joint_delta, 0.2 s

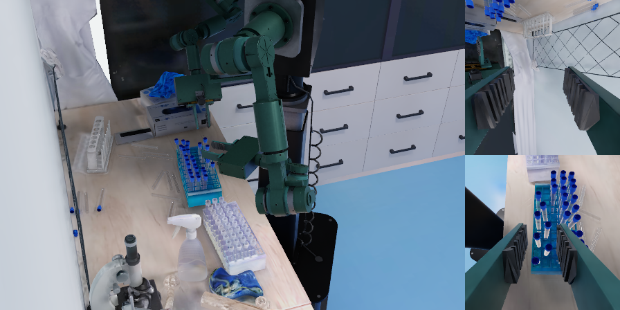R joints -62 82 38 -80 60 68 -59, 251 25 190, -28 58 -77, 90 44 1, 29. L joints 111 72 -11 -85 103 81 65, 169 231 247, 94 -31 -17, 32 95 1, 48. Torso joints 61. Base. Head 12 65. Camera -228 1655 1352, 18 -77 -61, -97 -23 0

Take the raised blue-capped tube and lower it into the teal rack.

done
